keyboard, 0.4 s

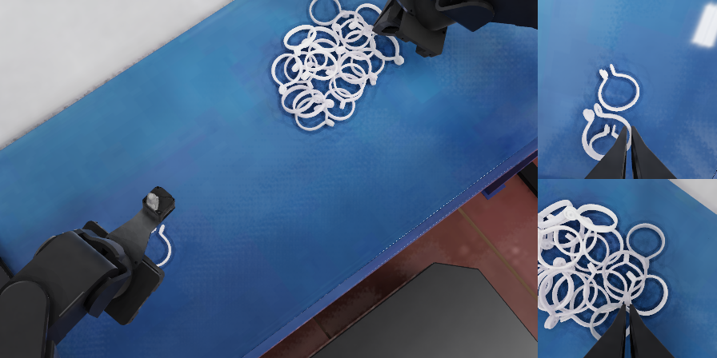R 149 853 436, -51 85 13, 25 0 97, 3. L -158 839 114, 15 98 15, 78 -2 -62, 4. Base. Camera 885, 0 97 26, 100 0 0

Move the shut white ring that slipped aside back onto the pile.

R> r1 w1 z16 L> d9 r6 w7 i5 e6 j1 x4
